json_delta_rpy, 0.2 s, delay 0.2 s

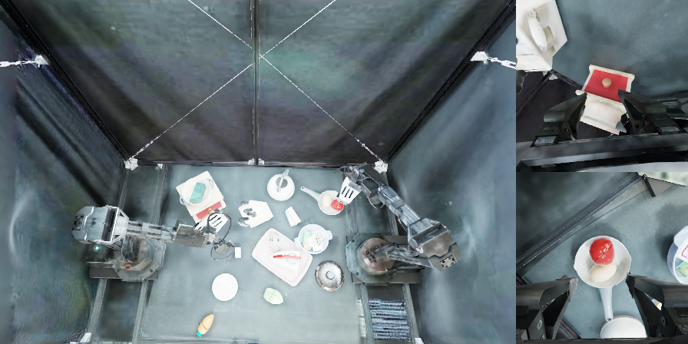R 224 -351 149, -2 -1 -100, -83 55 1, 55. L 136 173 114, 59 1 -80, -51 78 -36, 60. Camera -228 -13 1246, 45 0 -89, 1 -100 0

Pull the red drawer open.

{"right": {"grip": 0.91}, "left": {"rotation": {"roll": 0.0, "pitch": 0.2, "yaw": -0.1}, "grip": 1.00}}
